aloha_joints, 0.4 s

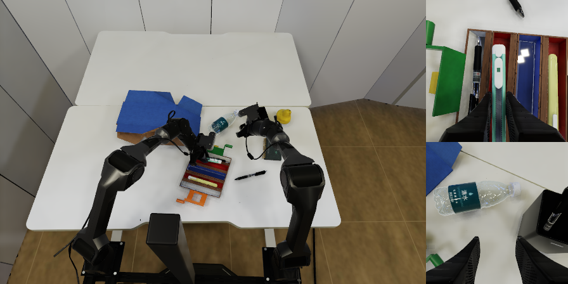R joints 8 115 -80 26 22 -44, 508 -188 121, 60 28 -75, 49 -87 7, 38. L joints -31 132 -105 -28 61 82, 380 -25 57, -8 -45 -89, -98 17 0, 14. Camera -144 -48 997, 54 0 -84, 4 -100 3
[-0.539, 2.306, -1.841, -0.497, 1.057, 1.432, 0.14, 0.139, 2.013, -1.392, 0.462, 0.382, -0.765, 0.38]

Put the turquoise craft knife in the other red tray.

[-0.568, 2.356, -1.954, -0.480, 1.134, 1.453, 0.00, 0.060, 2.059, -1.449, 0.622, 0.265, -0.806, 0.38]
